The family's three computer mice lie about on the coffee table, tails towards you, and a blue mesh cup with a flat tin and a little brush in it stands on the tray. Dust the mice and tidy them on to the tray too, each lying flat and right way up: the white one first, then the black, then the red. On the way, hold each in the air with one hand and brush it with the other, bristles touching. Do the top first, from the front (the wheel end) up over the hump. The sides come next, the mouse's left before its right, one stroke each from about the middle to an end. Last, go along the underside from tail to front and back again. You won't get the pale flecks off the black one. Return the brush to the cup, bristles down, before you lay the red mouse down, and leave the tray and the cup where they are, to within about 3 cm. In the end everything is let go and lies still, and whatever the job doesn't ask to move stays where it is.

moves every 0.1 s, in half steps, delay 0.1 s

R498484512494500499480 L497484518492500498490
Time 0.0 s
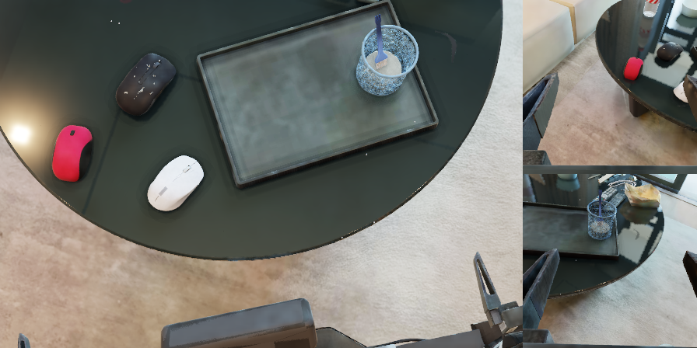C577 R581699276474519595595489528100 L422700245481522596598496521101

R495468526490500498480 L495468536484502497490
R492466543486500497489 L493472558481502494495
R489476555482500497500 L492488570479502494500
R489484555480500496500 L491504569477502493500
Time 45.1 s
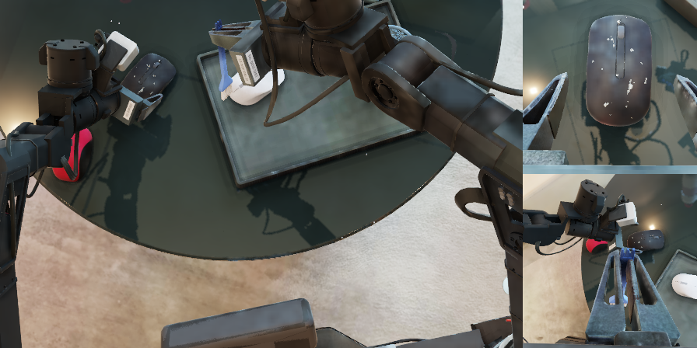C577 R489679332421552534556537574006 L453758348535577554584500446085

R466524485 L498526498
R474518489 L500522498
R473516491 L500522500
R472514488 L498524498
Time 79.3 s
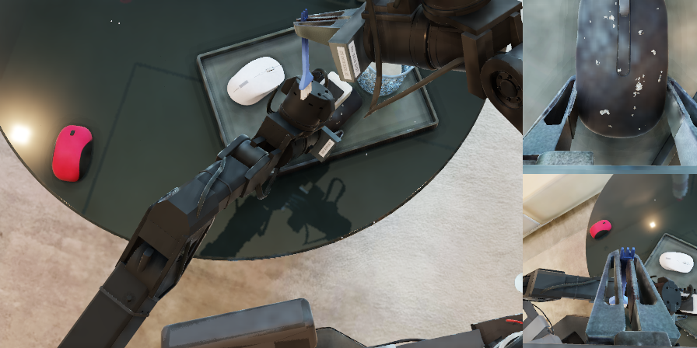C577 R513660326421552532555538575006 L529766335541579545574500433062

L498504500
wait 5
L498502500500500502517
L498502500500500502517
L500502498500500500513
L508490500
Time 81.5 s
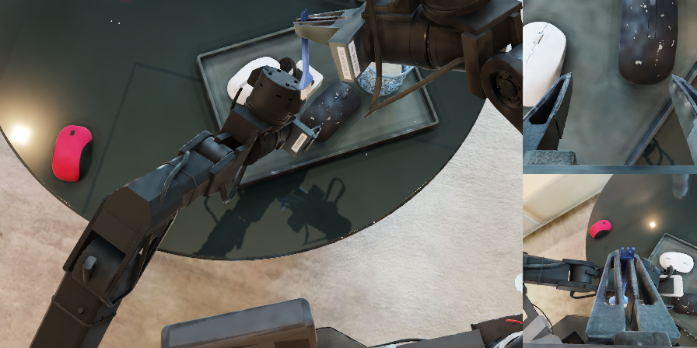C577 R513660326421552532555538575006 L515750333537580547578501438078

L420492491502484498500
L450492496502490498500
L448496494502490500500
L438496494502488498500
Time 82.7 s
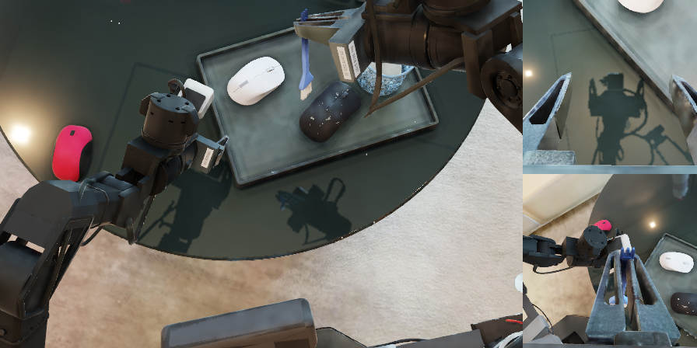C577 R513660326421552532555538575006 L480752327525579555590501457078

L420496491502484498500
L448494496502490498500
L453496493502490498500
L440494492502488498500
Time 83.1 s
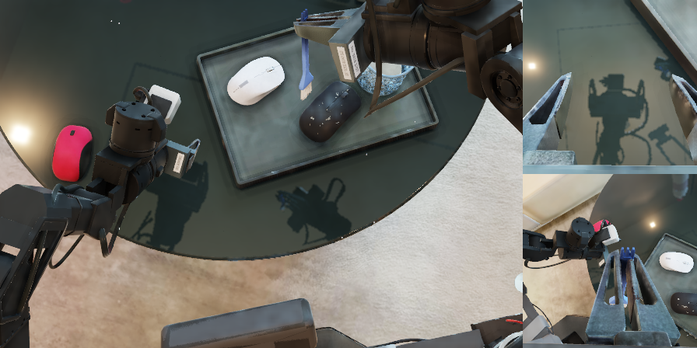C577 R513660326421552532555538575006 L468752325521579557593501464078

L420496491502486498500
L448494496502490498500
L452494495502490498500
L440494492504488499500
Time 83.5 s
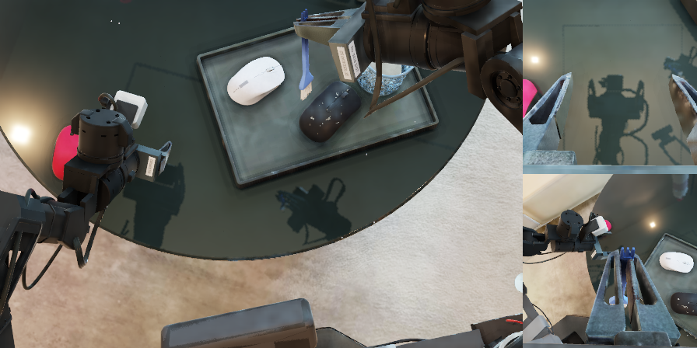C577 R513660326421552532555538575006 L457752323518579559596501471078

L420496491504484501500
L448496494502490500500
L452494495502492498500
L440492494504490499500
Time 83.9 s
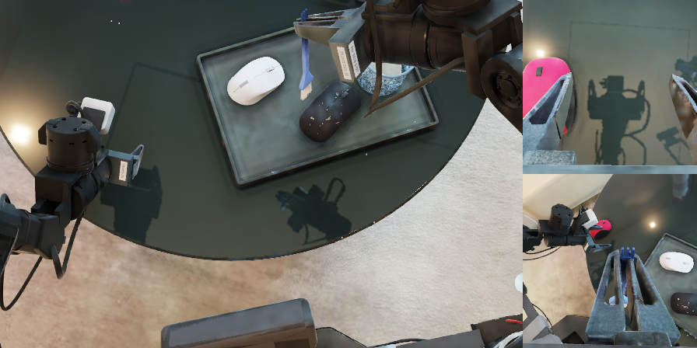C577 R513660326421552532555538575006 L446753322513579560598501478078

L424494491504486499500
L450494494502490498500
L460496494502494500500
L464494497
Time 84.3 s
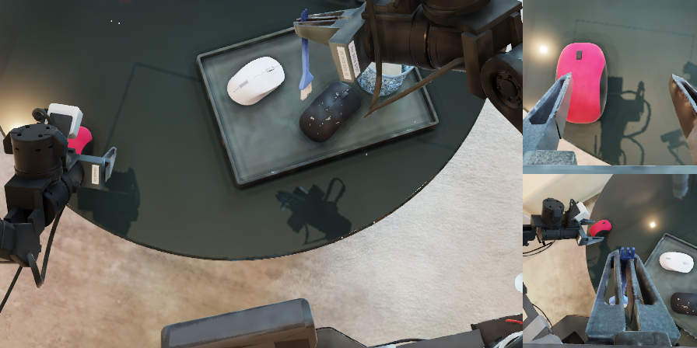C577 R513660326421552532555538575006 L435753320510578562599500484078

L462494497502494498500
L467492500502494498500
L476492499
L478492500
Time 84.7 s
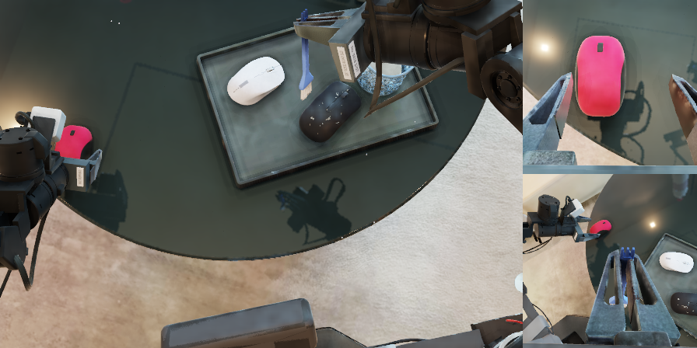C577 R513660326421552532555538575006 L430753319509578562599500486078

L482494500
L482494500504498501500
L482494500
L484494501
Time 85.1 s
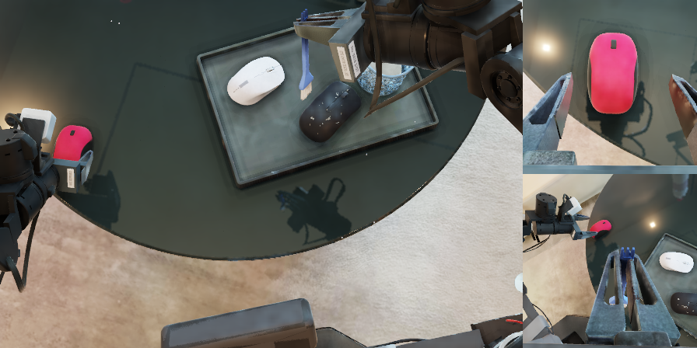C577 R513660326421552532555538575006 L426753318508578562599500487078

L489492502
L493492503
L498494502
L498494502
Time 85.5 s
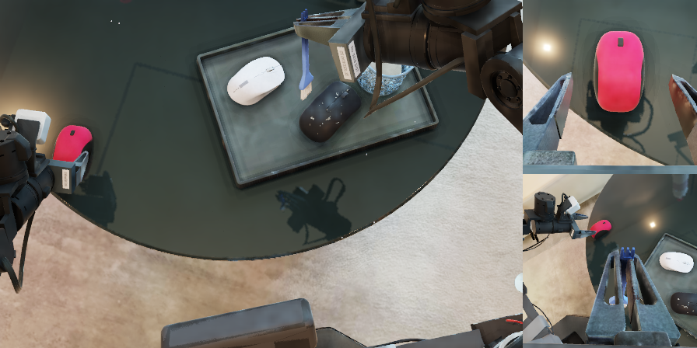C577 R513660326421552532555538575006 L424753318508578562599500487078

L497494504
L497492504
L497494504
L500496502
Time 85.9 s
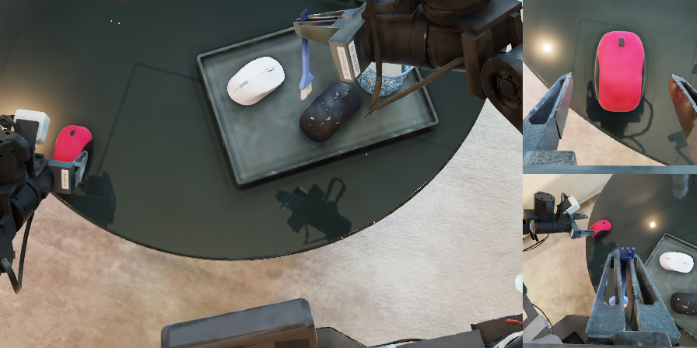C577 R513660326421552532555538575006 L424753318508578562599500487078

hold
hold
hold
R478518500 L500508500
R453536501 L500518500
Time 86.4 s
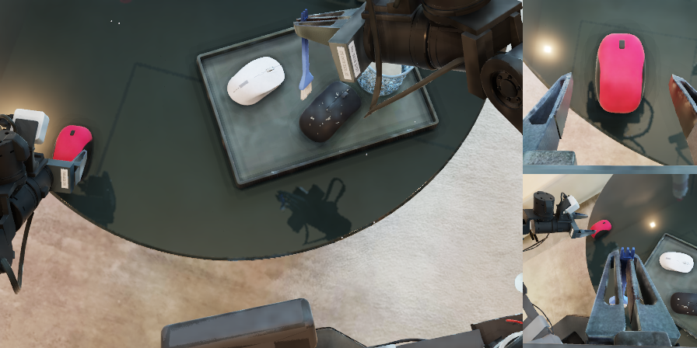C577 R513660327421551533555537575006 L424752318508577563599500487078

R437552498 L500526498
R456542497 L501524494
R458538498 L501522496
R449542502 L500524498
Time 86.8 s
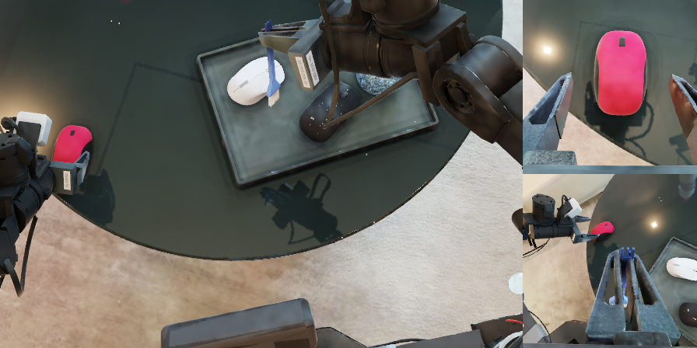C577 R504668327421552532555538575006 L424755318508577564599500487078

R437548498 L501530496
R456540497 L501524494
R456542497 L501522496
R449542500 L500524498
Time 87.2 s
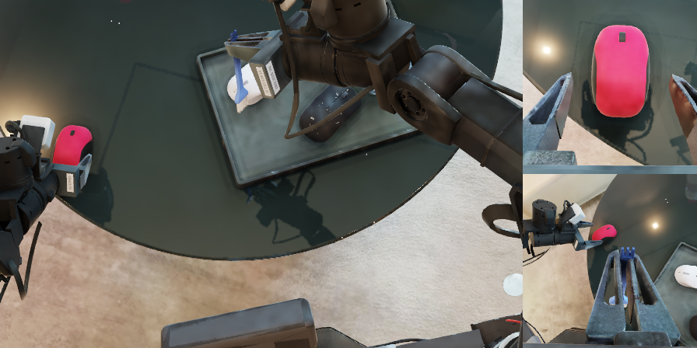C577 R494675328421552532555538575006 L424759318508577564599500487078

R442544497 L501530496
R456536497 L501524494
R464536497 L501520496
R467528500 L500516498
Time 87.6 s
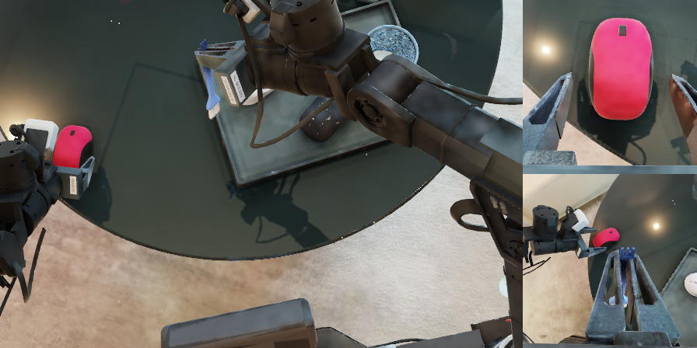C577 R485682328421552532555538575006 L425763318508577564599500487078

R467522500 L500516498
R472516499 L501514496
R478512500 L501512496
R482512499 L501512496
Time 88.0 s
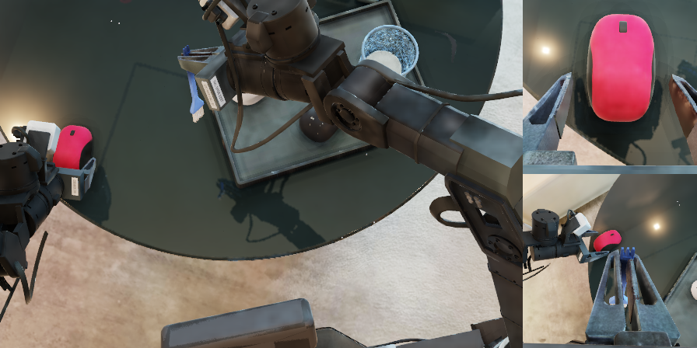C577 R480686328421552532555538575006 L425764318508577564599500487078

R484510499 L500510498
R486508499 L500510498
R486508499 L500510498
R486510499 L500510498
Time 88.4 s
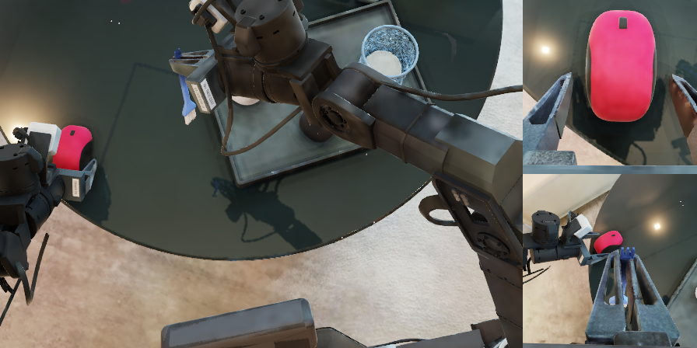C577 R477688328421552532555538575006 L425766318508577564599500487078

R488506500 L500508498
R492502498 L500506498
L500504498
L500504498
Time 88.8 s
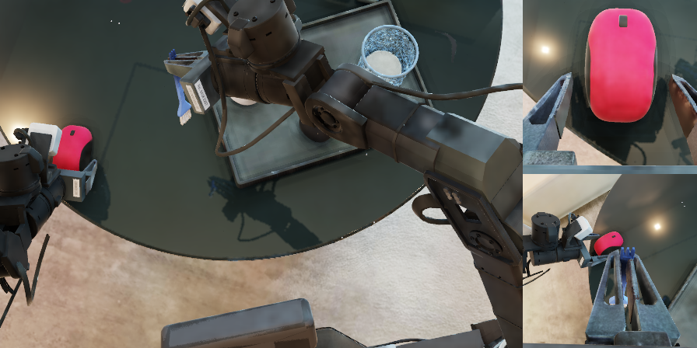C577 R476689328421552532555538575006 L425766318508577564599500487078

L500504498
hold
hold
hold
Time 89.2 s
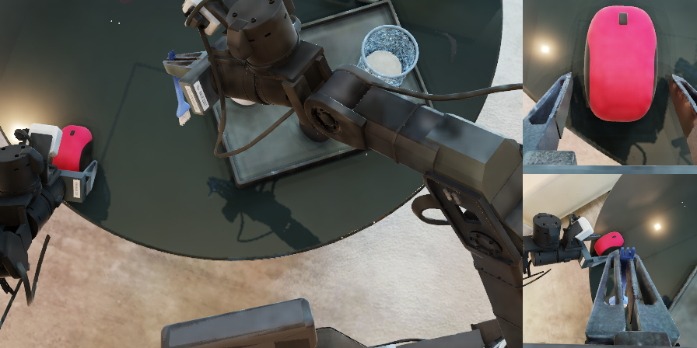C577 R476689328421552532555538575006 L425767318508577563599500487078

hold
L500500500500500500460
L500500500500500500460
L500500500500500500460
L500500500500500500460
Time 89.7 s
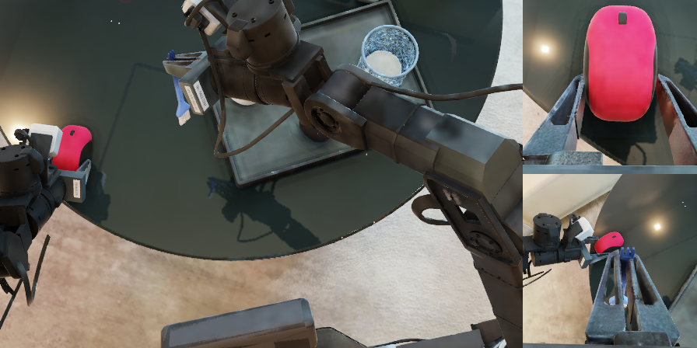C577 R476689328421552532555538575006 L425767318509577563599500487056

L500500500500500500460
L500500500500500500460
L500476500
L500452500
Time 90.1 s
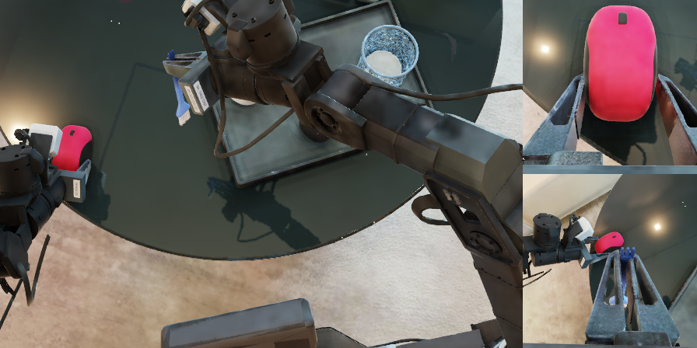C577 R476689328421552532555538575006 L425767317509577563599500487056

L528426503505506493490
L555414509511510486490
L575436504511514486490
L577458501511514488490
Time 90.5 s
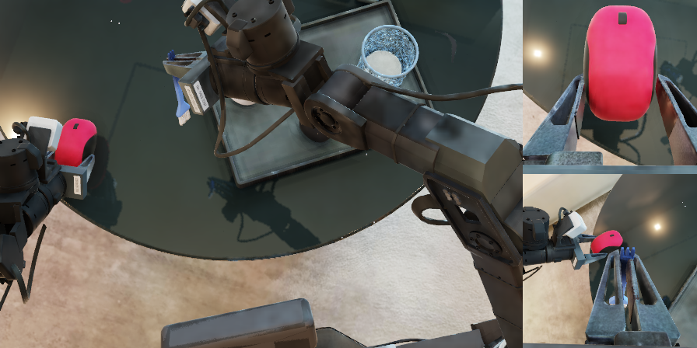C577 R476689328421552532555538575006 L431755317515575565598496483056

L574474496507512487490
L582460498509514483490
L591438502514516480490
L595424502514518480490
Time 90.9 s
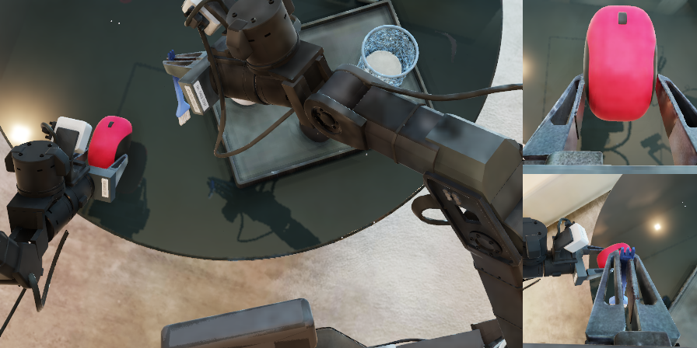C577 R476689328421552532555538575006 L446749316528570566596487474056

L593422502514518480490
L591420502514516480490
L591418502514516480490
L591416502514518480490
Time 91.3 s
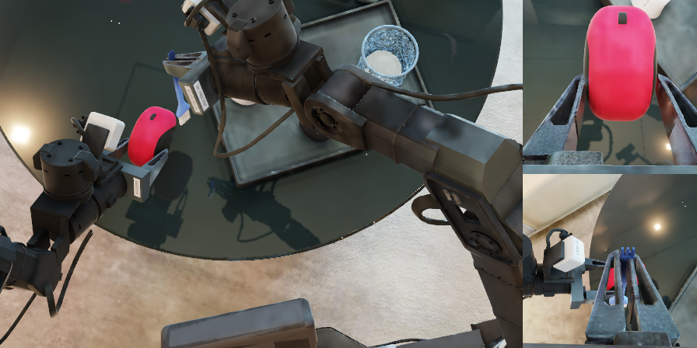C577 R476689328421552532555538575006 L464736316543561567590477462056

L591416504514518480490
L573432502509510487490
L556444503505504495490
L530464504
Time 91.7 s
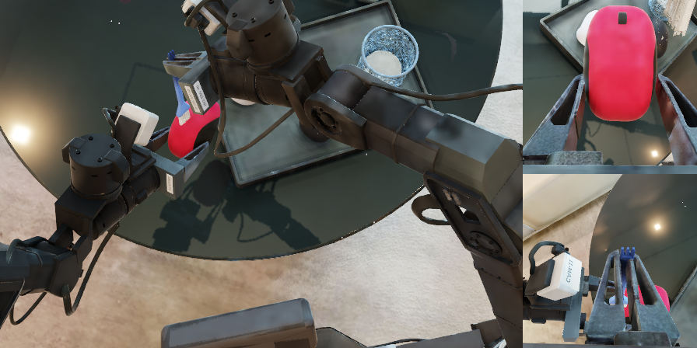C577 R476689328421552532555538575006 L479724315555553565584471453056

L513478505
L502488502
L502490502
L501492504
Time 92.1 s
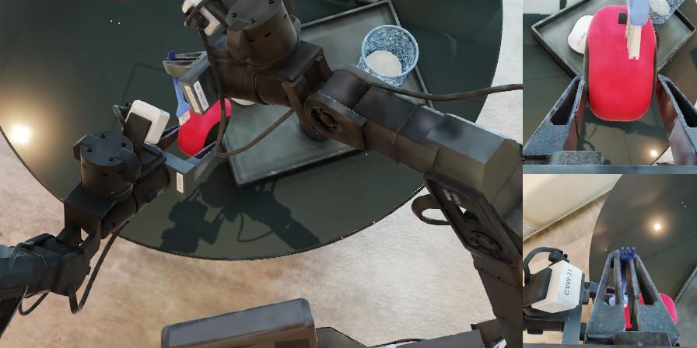C577 R476689328421552532555538575006 L482721315555552565583471452056

L500494502
hold
hold
hold
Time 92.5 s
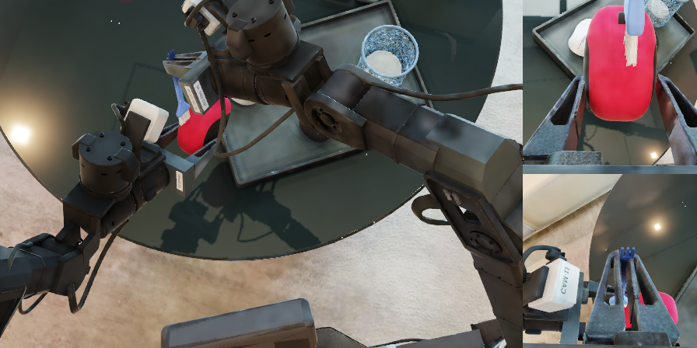C577 R476689328421552532555538575006 L482720316555551566583471452056

hold
R512502521
R523504537
R528506544
R524514535
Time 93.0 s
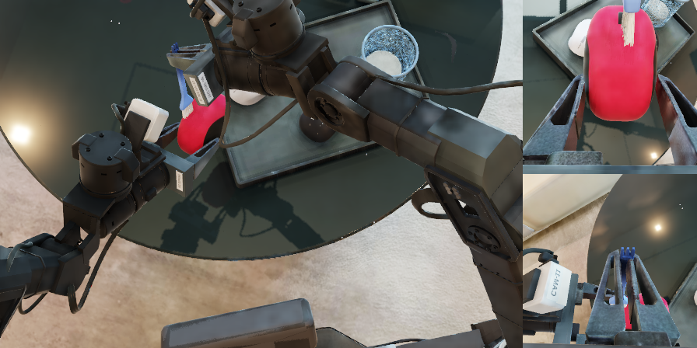C577 R477689331420551532554538575006 L482720316555551566583471452056

R519520520
R517522516
R516520513
R514514513
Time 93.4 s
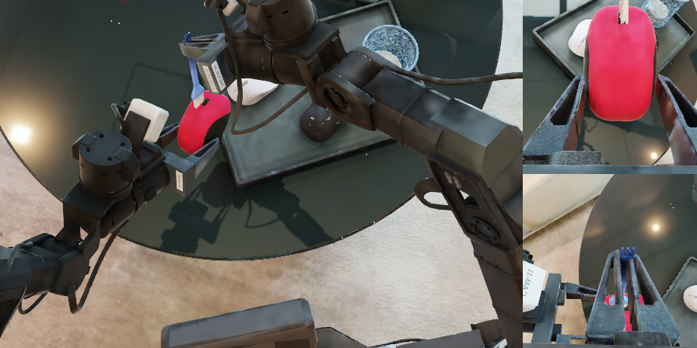C577 R480691335420552532555538575006 L482720316555551566583471452056

R512514512
R512516512
R512516511
R512514511
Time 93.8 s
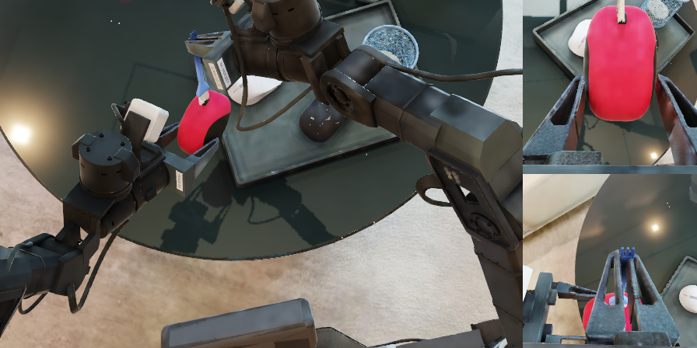C577 R482693337420551532555538575006 L482720316555551566583471452056

R509510506
R507508505
R506506503
R506506503
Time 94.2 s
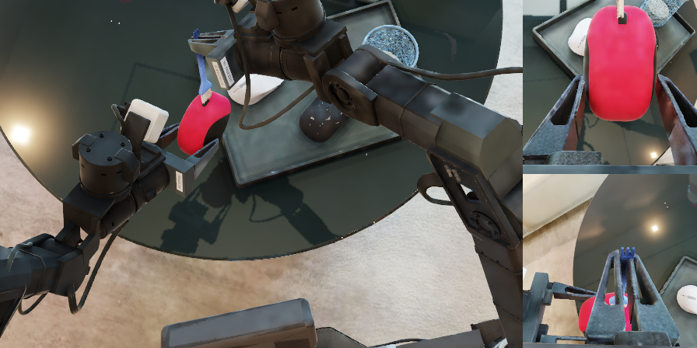C577 R482694337420551532555538575006 L482721316555551565583471453056

R506506503
R506506503
R504504503
hold
hold
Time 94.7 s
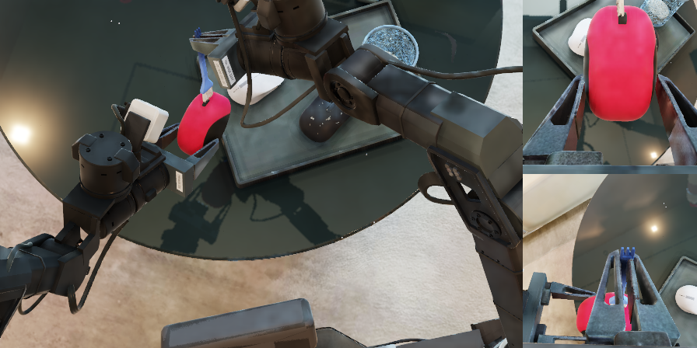C577 R483694338420551533555538575006 L482721316555551566583471453056

hold
R500506498
R501508496
R501508496
R501506496
R501504496
R501504496
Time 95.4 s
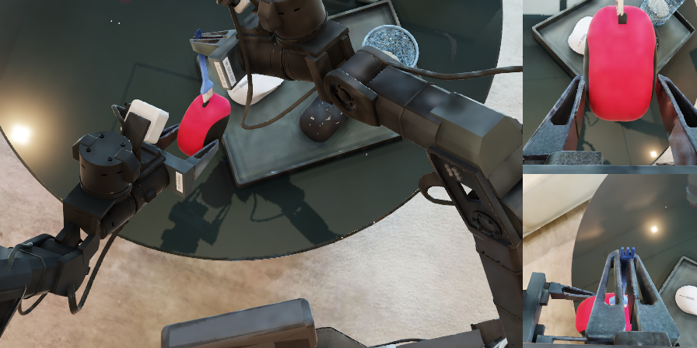C577 R483695338420551533555537575006 L482721315555552565583471453056

R501504496
R501504496
R500504498
R500504498
R500504498
R500504498
R498504498
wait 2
R498498500
R496490499
R492488490
R485488483
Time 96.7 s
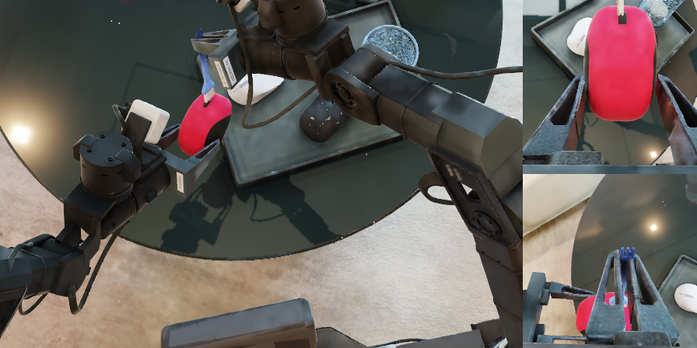C577 R483695338421552533555537574006 L482721315556551565583471452056

R477488471
R474488464
R474494458
R474498458
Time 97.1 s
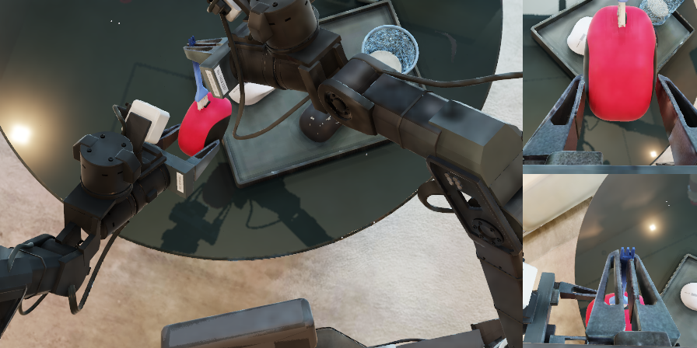C577 R480693334421552533556537574006 L482721315556552565583471452056

R475504459
R479508459
R483512462
R485518462
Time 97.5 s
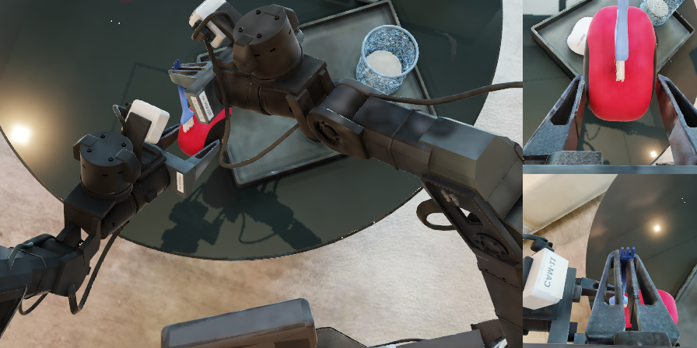C577 R476694326420551533555538575006 L482721315556552565583471452056

R486490479
R484456497
R504442531499504506495 L499508496524524531490
R523446549495506513495 L499516494547546564490
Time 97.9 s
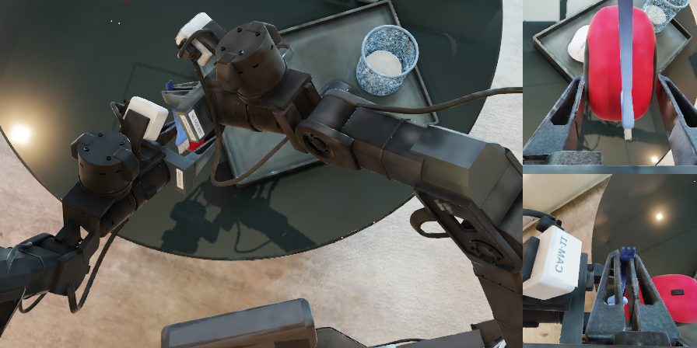C577 R474695321422556529555539574006 L482718317556549567582477448056

R539464559493510515495 L500516492553552574490
R544470557493510513495 L500518490553552574490
R541474549493508513495 L502516492553554572490
R542478547491508513495 L502514492555554572490
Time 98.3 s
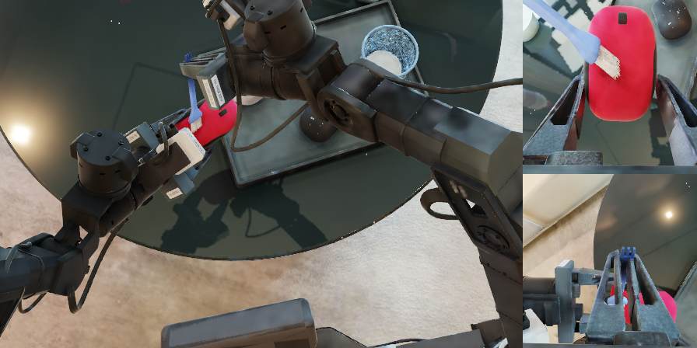C577 R481693329420554527555548568006 L482719317555549567551544426056

R536492544493508513495 L502514492555552574490
R532502537494508511495 L502516492548548566490
R518500524498506508495 L502516490526530542490
R504498509503502507495 L502518490505510515490
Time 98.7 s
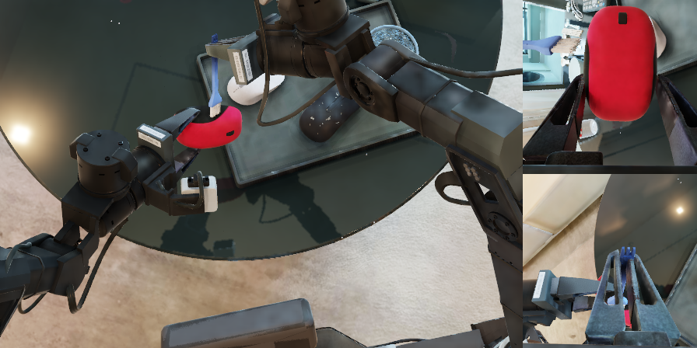C577 R488694335419552526556556562006 L482718317555549568495583444056

R494498501505500507495 L502516490495504503490
R494500499505502505495 L502516492
R494496499505502505495 L502514492
R493496497505500505495 L503512493
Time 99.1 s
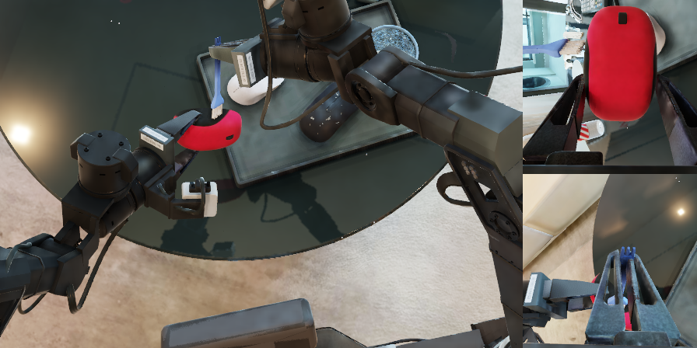C577 R488697335418551527555557561006 L482719316554550567490583445055

R491498494 L503510494
R491500494 L503506496
R489500494
R491496494
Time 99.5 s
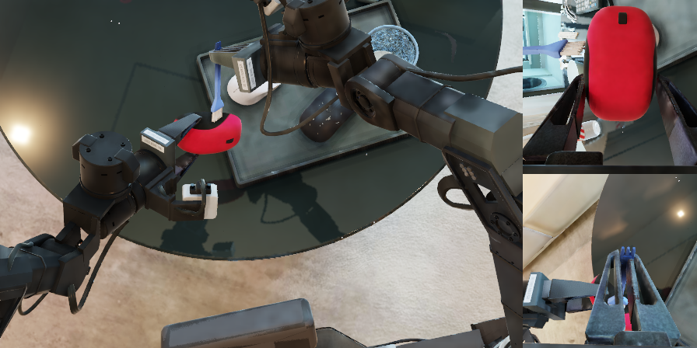C577 R488699335418550528555556562006 L482721316554552566490582444055

R493494497 L502496500
R493492497 L502494502
R493492497 L502494502
R492492498 L500496502
R492492498 L500496502
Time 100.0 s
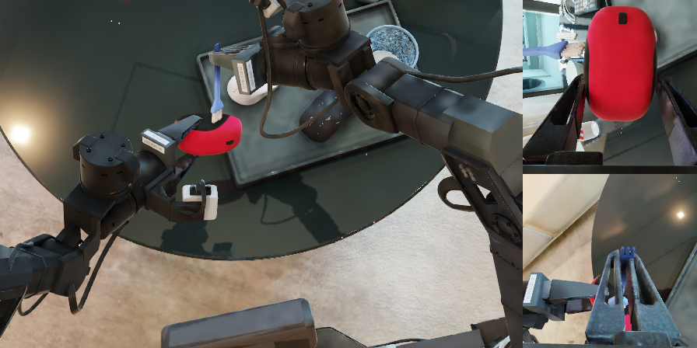C577 R488699335418549528555556562006 L482721315554552566489582443055

R492492498 L500496502
R494494497
R496496499
hold
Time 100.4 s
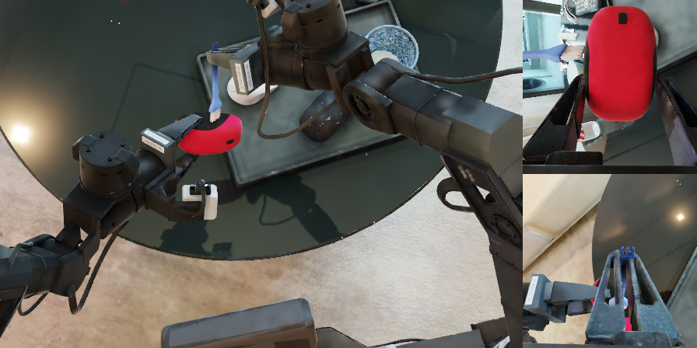C577 R487698335417549529555556562006 L482721315555552566490582444055

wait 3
R504498501
R507498503
R516500503
R523504507
R529508508500504500495
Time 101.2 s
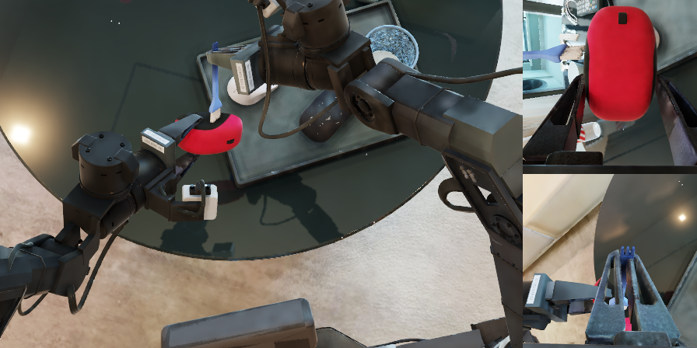C577 R488698334417548528553557563006 L482721315555552566490582444055

R533512508
R533512508502504500495
R533514508504504501495
R529516506
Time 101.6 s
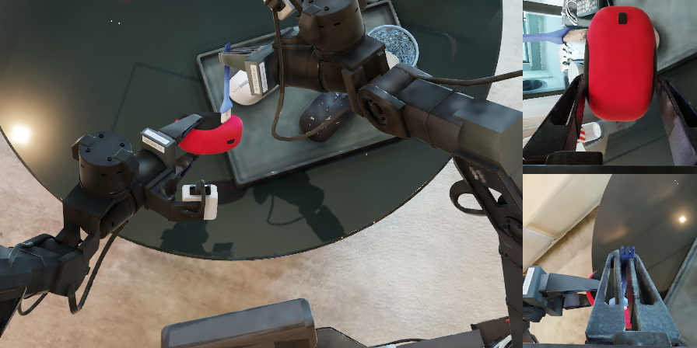C577 R492699334416546529553557563006 L482721315555552566489582444055

R527518505502504500495
R525494517
R524472531
R514460531504504501495 L500500500475478471490
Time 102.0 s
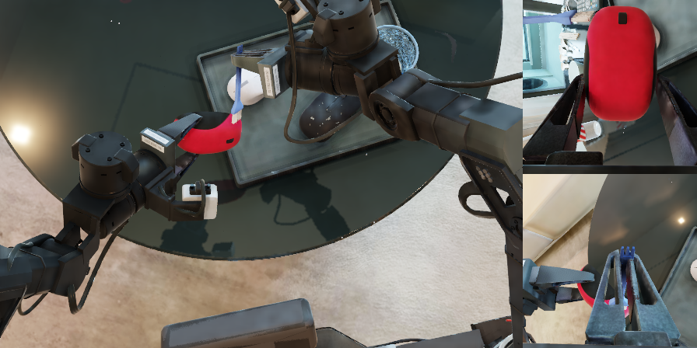C577 R495701335417547529554557562006 L482720316555551567490583445055

R503454527509508506495 L499510494448456443490
R494464519509506506495 L500514492441452436490
R486468518507506505495 L500514492439452435490
R478470518507506505495 L500514492439452435490
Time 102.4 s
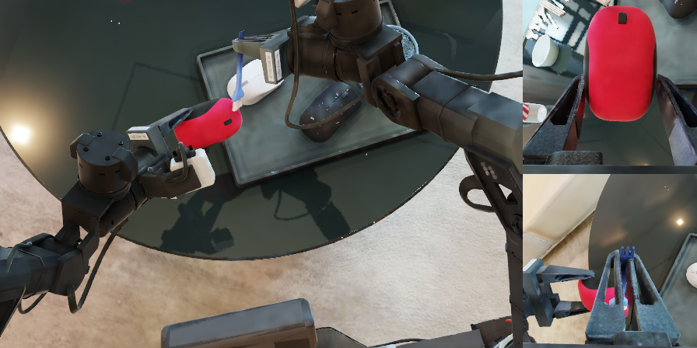C577 R495696338417545531554557561006 L482719317555550567541554427055

R474474517509504506495 L499514494439452435490
R472482517507504505495 L499512494440450433490
R470486517507506505495 L499512494440450433490
R466486516509506506495 L500514492441452436490
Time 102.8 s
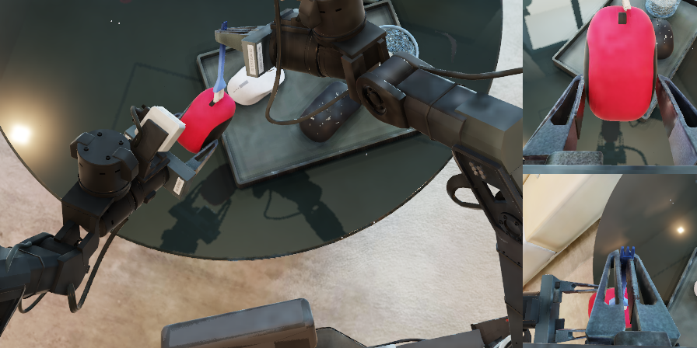C577 R489693340416542534554557562006 L482719317555549567580491441055

R467490512507504505495 L500514492441452436490
R478492510507504505495 L500514492439452435490
R490492508507506505495 L499514494439452435490
R501488506507506507495 L500514492439452435490
